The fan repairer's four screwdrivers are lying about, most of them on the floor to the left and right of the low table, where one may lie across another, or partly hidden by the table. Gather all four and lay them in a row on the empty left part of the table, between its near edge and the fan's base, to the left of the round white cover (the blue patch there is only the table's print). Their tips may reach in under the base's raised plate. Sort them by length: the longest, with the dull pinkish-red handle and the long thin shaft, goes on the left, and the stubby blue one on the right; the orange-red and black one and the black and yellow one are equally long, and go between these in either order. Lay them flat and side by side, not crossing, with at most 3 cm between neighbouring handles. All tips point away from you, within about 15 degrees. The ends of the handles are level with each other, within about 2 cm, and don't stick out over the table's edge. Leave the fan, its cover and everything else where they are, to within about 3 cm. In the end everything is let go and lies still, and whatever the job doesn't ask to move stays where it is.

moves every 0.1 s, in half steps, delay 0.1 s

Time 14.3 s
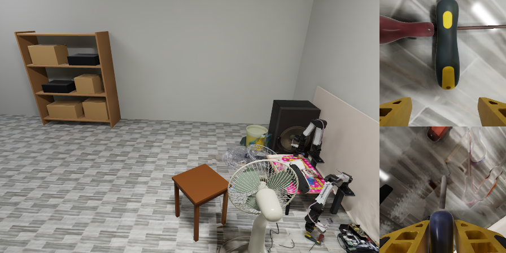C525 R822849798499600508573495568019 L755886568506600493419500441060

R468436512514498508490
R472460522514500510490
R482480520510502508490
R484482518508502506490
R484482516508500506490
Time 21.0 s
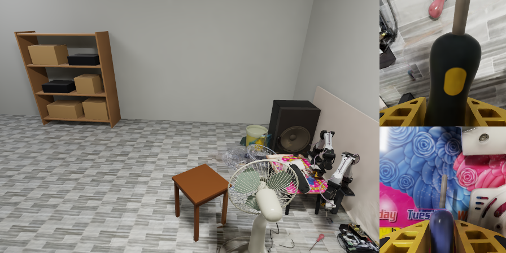C525 R796823666465593508490487599019 L782839588502600503408500539033

R494508506506500504490 L512476530502518502490
R496504504 L512474532502518502490
L508474528502516504490
L508478526502514502490
L508480526502512502490
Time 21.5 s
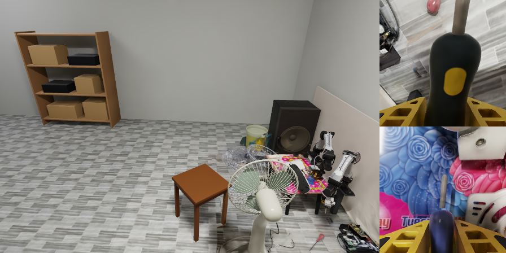C525 R794825667463592511490484598019 L784835591502600503412500547033

L508480526502512502490
L508480526502512502490
L506484524502510504490
L504490520502506504490
L504492520
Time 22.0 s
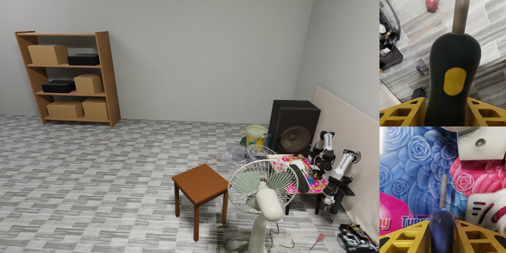C525 R794825667463592511490484598019 L785833593502600504414500552033

L504494518
L504494518
L502494516
L498494512
L498496508
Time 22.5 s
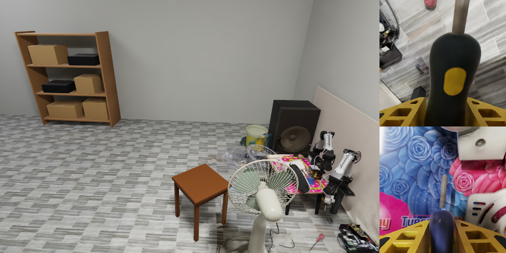C525 R794825667463592511490484598019 L786832594502600504415499553033

L502500506
L502500502
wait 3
R500514496
R502530494502500498490
R502538496
